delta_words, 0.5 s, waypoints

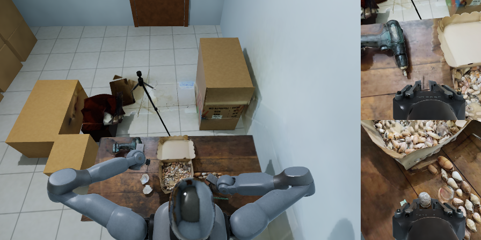R 179 1375 370, -25 96 16, 54 0 84, 28. L -224 1284 520, 3 95 30, 100 0 -10, 20. Camera 1393, 0 83 56, 100 -1 0

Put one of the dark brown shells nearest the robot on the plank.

R up 18 tipaway 0 close 23 L right 0 open 1
